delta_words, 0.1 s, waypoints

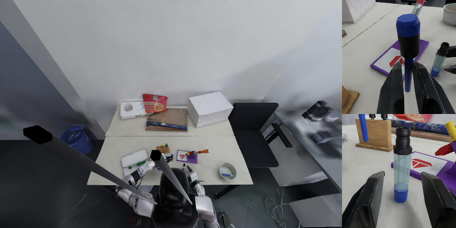R 105 982 329, -50 1 87, 87 0 50, 36. L 3 910 375, 88 22 41, 43 -1 -90, 7. Camera 1019, 0 75 66, 100 0 0

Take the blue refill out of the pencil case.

R right 20 up 4 near 37 tipaway 1 tipleft 1 open 1 L up 1 tipaway 0 close 7
